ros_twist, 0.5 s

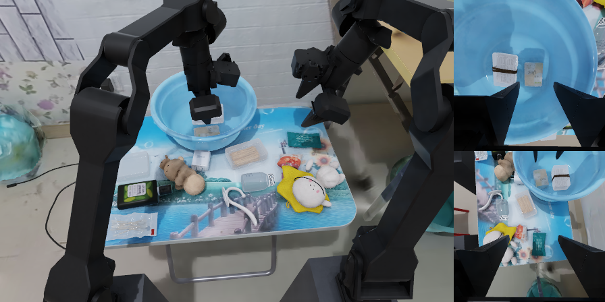R 337 -187 146, 3 40 -92, 99 -11 -1, 85. L 397 23 97, -5 -6 -100, -99 -9 6, 57. Camera -97 9 578, 61 -4 -79, -8 -100 -1

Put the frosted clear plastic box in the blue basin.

right_twist: {linear: {x: 0.000, y: 0.000, z: 0.000}, angular: {x: 0.00, y: 0.00, z: 0.00}}
right_gripper: {position: 0.085}
left_twist: {linear: {x: -0.040, y: 0.102, z: 0.123}, angular: {x: 0.00, y: -0.17, z: 0.05}}
left_gripper: {position: 0.086}
